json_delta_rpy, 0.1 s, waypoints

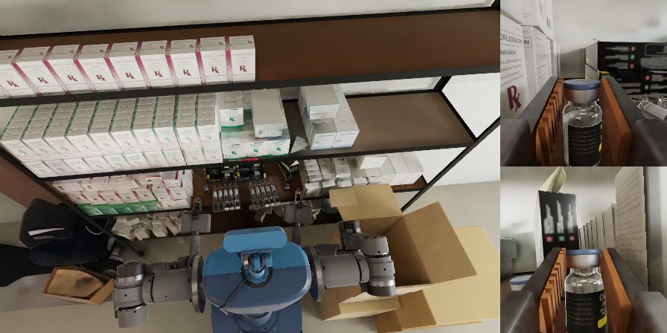R 453 -264 64, 91 -18 37, -16 -98 -7, 20. L 452 253 63, 98 -8 19, -8 -100 0, 20. Camera -175 25 1278, 56 -4 -83, -9 -100 -1

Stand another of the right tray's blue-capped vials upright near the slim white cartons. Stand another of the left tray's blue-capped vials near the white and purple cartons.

{"right": {"position": {"x": 0.6, "y": 2.2, "z": -7.3}, "rotation": {"roll": -0.8, "pitch": -2.0, "yaw": 1.0}, "grip": 0.22}, "left": {"position": {"x": 1.0, "y": -0.3, "z": -7.4}, "rotation": {"roll": 0.0, "pitch": -0.3, "yaw": -0.1}, "grip": 0.20}}
